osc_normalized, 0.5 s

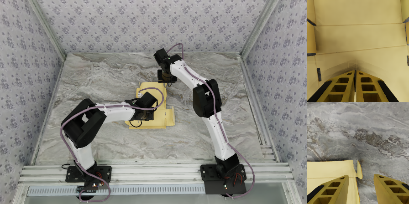R 492 -67 55, 34 -2 -94, -2 -100 1, 37. L 298 40 15, 41 -21 -89, -12 -98 18, 0. Camera -186 15 942, 52 -1 -86, -1 -100 0

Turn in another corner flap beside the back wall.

[-0.012, -0.010, -0.218, -0.013, 0.003, 0.000, 0.19, 0.002, 0.003, 0.000, 0.000, 0.000, 0.000, 1.00]
